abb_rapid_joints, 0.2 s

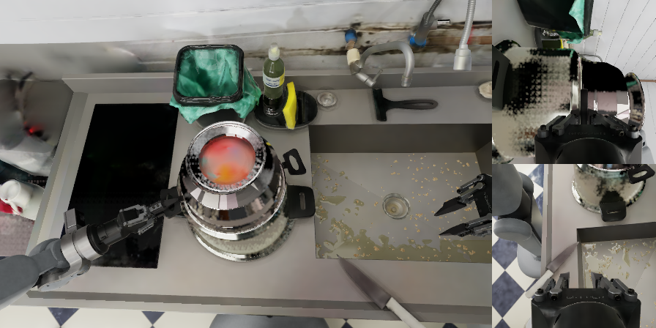R joints 115 42 -154 109 63 -9 -81, 291 -312 264, -12 36 -93, 99 -4 -14, 35. L joints 83 15 11 -110 -140 23 65, 354 215 177, 46 -89 2, 3 4 100, 13. Camera 150 -1 858, 40 7 -91, 3 -100 -7
T_ROB_R: MoveAbsJ [115.2,42.4,-153.6,109.1,63.5,-9.1,-80.6], vmax, fine, tool0;
T_ROB_R: g_MoveTo 35.2;
T_ROB_L: MoveAbsJ [82.7,15.4,11.3,-110.5,-140.2,22.7,65.0], vmax, fine, tool0;
T_ROB_L: g_MoveTo 13.1;

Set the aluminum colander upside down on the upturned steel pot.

T_ROB_R: g_MoveTo 34.6;
T_ROB_L: MoveAbsJ [83.1,15.5,11.4,-110.4,-140.4,22.7,64.8], vmax, fine, tool0;
T_ROB_L: g_MoveTo 30.2;
